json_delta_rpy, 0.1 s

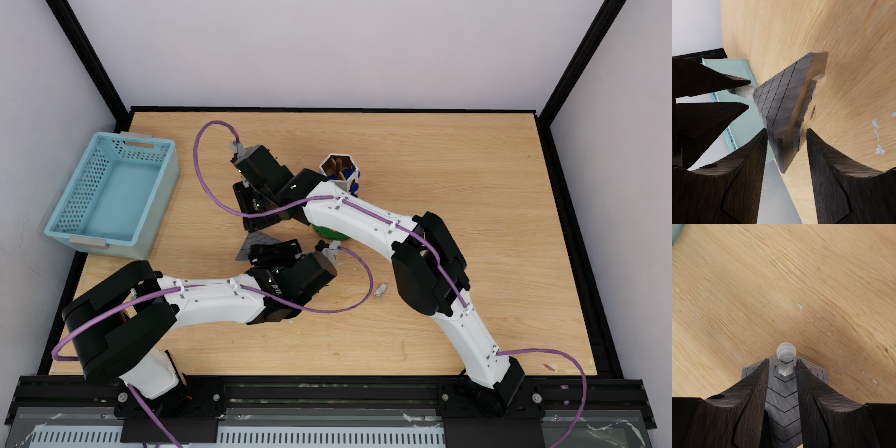R 339 172 117, 37 55 -75, 56 -78 -30, 21. L 276 148 97, 85 20 -50, -44 -26 -86, 31. Camera -152 0 963, 50 -1 -87, 0 -100 1

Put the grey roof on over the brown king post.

{"right": {"position": {"x": 0.7, "y": -0.6, "z": -1.2}, "grip": 0.23}, "left": {"grip": 0.00}}
